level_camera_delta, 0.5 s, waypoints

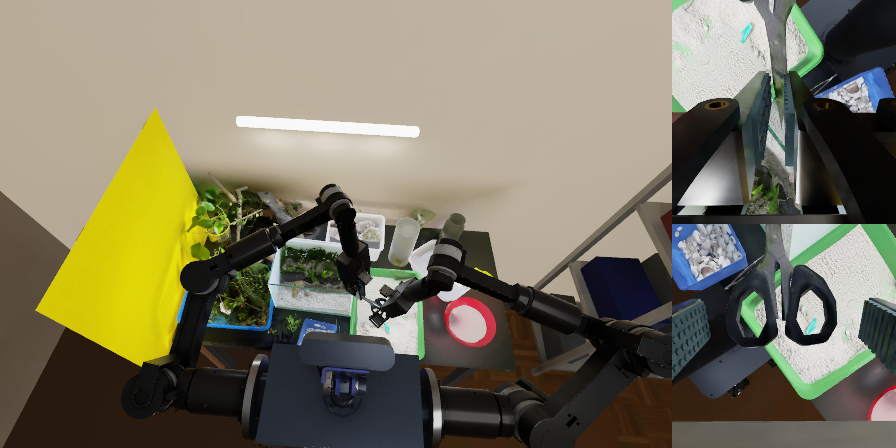R 149 1005 394, -23 95 21, 66 -1 75, 84. L 87 1011 442, 17 97 -16, -67 0 -74, 8. Camera 1315, 1 82 57, 100 -1 0

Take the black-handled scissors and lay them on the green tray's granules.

R499499501500500500483 L500500500500500500493
